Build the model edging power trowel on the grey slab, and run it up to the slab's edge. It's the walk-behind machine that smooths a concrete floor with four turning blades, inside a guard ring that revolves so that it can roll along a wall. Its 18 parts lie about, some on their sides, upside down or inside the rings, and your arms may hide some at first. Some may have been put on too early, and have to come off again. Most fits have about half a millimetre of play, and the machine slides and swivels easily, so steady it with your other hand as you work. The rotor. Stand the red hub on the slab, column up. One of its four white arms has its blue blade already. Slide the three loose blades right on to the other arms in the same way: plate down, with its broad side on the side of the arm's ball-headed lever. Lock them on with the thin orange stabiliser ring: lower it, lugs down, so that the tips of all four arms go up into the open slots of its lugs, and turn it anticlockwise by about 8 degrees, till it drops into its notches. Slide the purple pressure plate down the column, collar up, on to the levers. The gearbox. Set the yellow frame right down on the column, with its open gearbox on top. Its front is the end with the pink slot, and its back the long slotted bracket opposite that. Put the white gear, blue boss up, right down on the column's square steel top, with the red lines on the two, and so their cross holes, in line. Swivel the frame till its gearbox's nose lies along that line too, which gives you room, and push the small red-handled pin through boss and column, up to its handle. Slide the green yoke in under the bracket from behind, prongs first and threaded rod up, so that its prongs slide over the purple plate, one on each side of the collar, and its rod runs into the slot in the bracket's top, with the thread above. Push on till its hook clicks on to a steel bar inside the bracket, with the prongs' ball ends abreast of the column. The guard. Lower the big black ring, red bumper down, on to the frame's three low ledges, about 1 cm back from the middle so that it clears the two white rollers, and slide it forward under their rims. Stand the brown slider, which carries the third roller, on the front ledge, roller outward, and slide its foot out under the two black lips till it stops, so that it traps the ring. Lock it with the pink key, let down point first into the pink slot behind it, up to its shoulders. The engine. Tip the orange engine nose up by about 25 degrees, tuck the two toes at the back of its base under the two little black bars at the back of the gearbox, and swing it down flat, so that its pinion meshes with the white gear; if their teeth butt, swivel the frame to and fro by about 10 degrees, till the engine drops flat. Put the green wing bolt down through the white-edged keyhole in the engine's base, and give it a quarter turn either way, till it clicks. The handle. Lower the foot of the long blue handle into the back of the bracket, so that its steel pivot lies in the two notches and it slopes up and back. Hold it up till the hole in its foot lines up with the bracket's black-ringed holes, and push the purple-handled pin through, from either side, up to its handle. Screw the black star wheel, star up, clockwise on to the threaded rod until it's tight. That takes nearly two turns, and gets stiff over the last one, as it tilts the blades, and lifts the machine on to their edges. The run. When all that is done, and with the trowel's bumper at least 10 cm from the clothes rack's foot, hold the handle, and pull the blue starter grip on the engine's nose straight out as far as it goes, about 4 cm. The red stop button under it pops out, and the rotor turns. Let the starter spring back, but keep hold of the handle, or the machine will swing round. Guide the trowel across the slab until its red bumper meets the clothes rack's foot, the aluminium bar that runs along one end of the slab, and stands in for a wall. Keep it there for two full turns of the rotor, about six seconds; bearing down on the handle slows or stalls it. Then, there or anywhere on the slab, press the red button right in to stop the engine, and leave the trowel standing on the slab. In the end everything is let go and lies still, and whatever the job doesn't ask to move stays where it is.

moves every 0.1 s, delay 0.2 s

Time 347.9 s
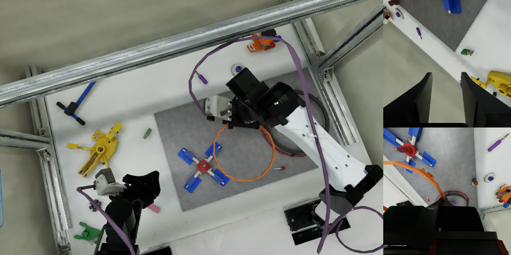C579 R536694292474596502507499600004 L470691254504559580435563457043

R462542495 L501498509
R470540497498502499496 L501498506
R469545495498502499496 L501498503
R470546496498502499496
